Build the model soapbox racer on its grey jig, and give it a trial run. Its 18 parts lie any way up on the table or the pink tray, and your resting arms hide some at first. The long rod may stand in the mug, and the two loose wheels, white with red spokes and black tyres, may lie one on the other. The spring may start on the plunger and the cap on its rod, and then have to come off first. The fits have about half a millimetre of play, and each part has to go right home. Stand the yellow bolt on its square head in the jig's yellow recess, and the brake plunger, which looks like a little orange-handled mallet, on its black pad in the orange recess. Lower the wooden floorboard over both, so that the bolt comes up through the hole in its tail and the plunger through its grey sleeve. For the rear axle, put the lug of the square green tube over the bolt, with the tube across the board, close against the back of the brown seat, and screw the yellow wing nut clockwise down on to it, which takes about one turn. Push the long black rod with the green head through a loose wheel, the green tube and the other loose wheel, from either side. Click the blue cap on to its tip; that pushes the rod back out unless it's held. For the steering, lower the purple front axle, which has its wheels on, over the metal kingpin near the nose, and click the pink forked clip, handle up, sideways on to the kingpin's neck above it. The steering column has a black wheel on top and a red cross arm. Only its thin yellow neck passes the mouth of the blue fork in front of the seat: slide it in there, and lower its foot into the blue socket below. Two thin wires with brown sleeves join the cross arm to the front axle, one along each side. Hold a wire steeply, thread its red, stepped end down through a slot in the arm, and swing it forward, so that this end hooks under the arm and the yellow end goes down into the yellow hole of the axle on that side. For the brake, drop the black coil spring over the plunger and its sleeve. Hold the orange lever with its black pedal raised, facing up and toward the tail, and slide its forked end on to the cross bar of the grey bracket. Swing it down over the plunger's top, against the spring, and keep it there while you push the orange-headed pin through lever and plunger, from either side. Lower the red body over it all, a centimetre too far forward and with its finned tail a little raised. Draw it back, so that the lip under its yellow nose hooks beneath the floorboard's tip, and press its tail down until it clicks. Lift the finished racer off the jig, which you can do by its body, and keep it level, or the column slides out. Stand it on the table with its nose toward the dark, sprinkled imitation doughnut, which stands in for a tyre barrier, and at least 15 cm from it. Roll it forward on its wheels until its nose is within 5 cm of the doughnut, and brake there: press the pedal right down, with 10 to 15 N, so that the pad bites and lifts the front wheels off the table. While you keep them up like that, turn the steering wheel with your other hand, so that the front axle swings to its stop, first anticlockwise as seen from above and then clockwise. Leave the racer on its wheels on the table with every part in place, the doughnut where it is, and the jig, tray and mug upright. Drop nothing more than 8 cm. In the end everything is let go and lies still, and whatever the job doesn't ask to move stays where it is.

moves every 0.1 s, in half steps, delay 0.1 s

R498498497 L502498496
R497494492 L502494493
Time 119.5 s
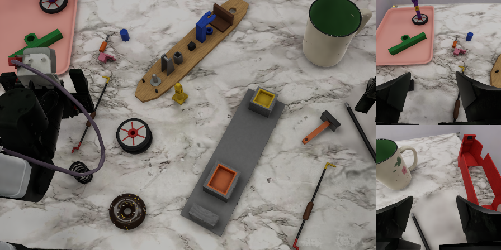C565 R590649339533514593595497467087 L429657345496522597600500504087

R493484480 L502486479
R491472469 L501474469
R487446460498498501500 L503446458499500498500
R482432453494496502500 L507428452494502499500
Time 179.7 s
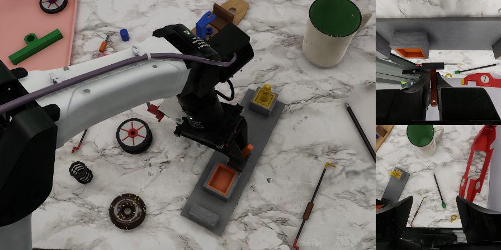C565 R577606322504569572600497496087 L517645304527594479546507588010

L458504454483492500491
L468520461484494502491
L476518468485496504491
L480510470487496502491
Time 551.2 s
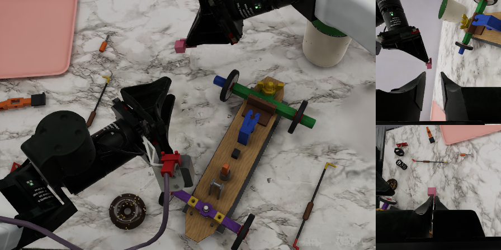C565 R494621348410543507514514598003 L482622325580514558514590459028

R541438431486476505498 L536430511531516481500
R525450444492480506498 L530432510525512484500
R511460459496484508498 L522430506522508483500
R503470470499488508498 L518428504521506484500
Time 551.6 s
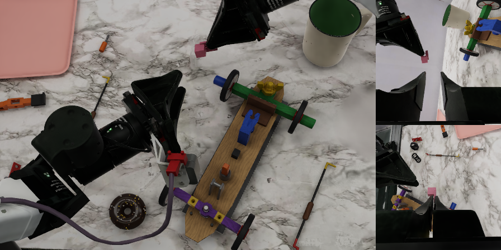C565 R501615341411545497507521597003 L486622327583508554514593465028

R500472480502492509498 L514434502519506486500
R498472487503492510498 L513438500518506487500
R497472490506494511498 L513440500515506486500
R496472491506494511498 L513440500515506486500
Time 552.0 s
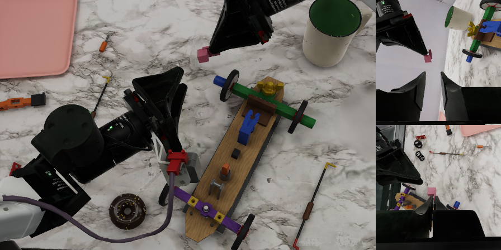C565 R501615339411545494506524597003 L486621328584506554515593467028

R495474494506494511498 L511448502513504488500
R496476495506496508498 L507464500511504492500
R499480496506498505498 L502482499505502496500
R500484497505500504498 L500496497
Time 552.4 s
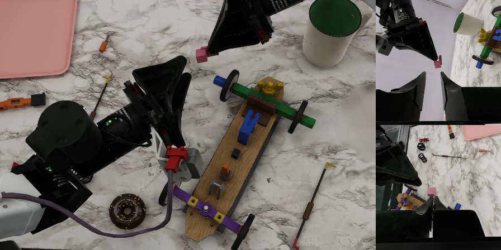C565 R501613338410542492502523597003 L488614328585498552519594472028

R500488500
hold
R499510506
R499514506
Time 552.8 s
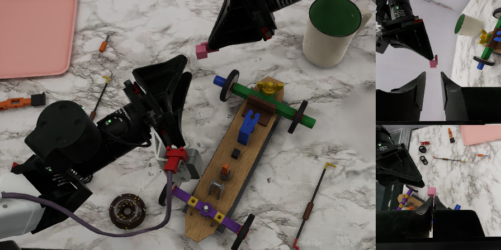C565 R501610337409541493502521598003 L488613328586497552519594473028

R499514506
R501514504
R501514502
R501514502 L498504501
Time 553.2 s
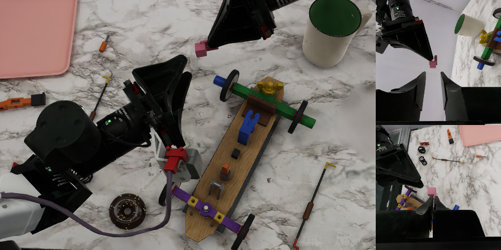C565 R501609338409540493501519598003 L488613328586497552519594473028

R500514500 L498504501
R500514500
R500514500
R500512500
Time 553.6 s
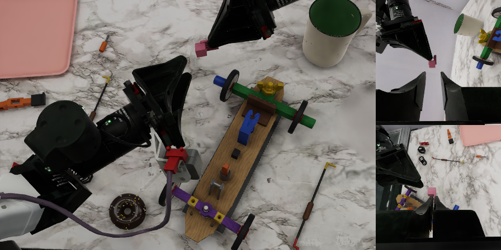C565 R501609338409540493502519598003 L488614328586498552519594472028

R500510500
R501510502 L502498506
R501510502 L506498511502500499500
R501508502 L513496520504500499500
R501508502 L518498527
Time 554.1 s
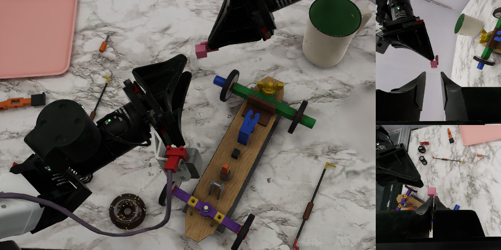C565 R501610337409540493502520598003 L488613329585498552519594472028

R501504502 L518500524
L517496520
L515492514505502496500
L518494514505504496500
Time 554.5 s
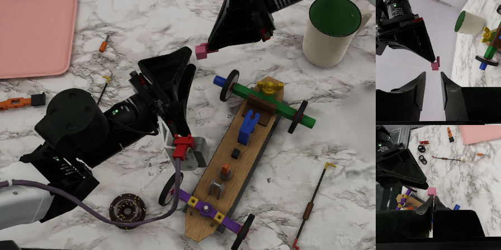C565 R501611338409541493502521598003 L490614332585499553518594472028

L514496512505504496500
L514496512505504496500
L514496512505504496500
L514494509505504496500
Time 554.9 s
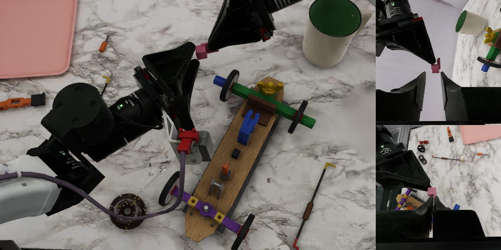C565 R501611338409541493502521598003 L491614334585499553519594473028

L513494508
L510496503
L508496501
L507498500
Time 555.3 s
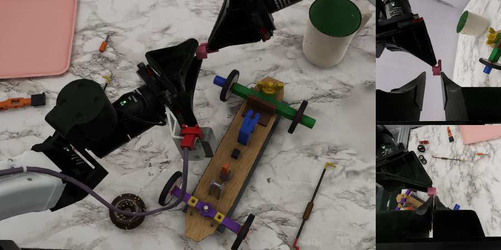C565 R501611338409541493502521598003 L492614335585498553519594473028

L507498500
L507498500
L506498501
L504496499
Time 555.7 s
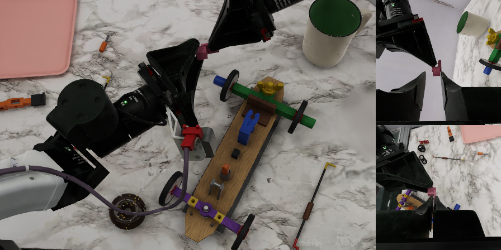C565 R501611338409541493502521598003 L493614336585497552519595474028

L502496499
hold
hold
hold
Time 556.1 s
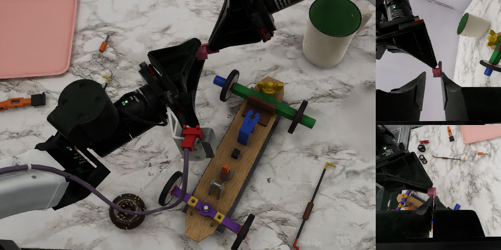C565 R501611338409541493502521598003 L493614336586496551519595474028

L500498500500500500478
L500500500500500500478
L498496501500498500485
L498490501503498498494
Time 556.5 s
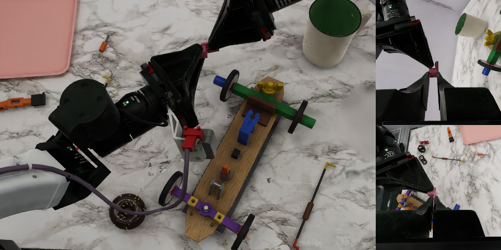C565 R501611338409541493502521598003 L493615335586498551518595473013

L498490501502498499494
L498490501502498499494
L498492501
L498492501
L498492501
L498492501
L500492500
L500492500
L498492501
L498492501
L498492501
L500492500
L500494500
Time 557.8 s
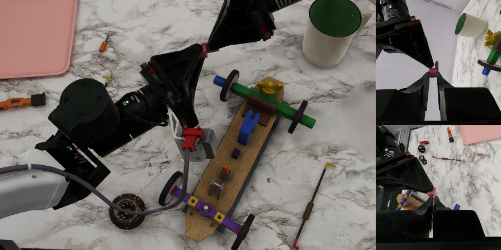C565 R501611338409541493502521598003 L493615335586498551518595473013

L500494500
L498494501
R500502500500500500514 L498494501
R500502500500500500510 L498494501
R500502500499500498508 L500494500
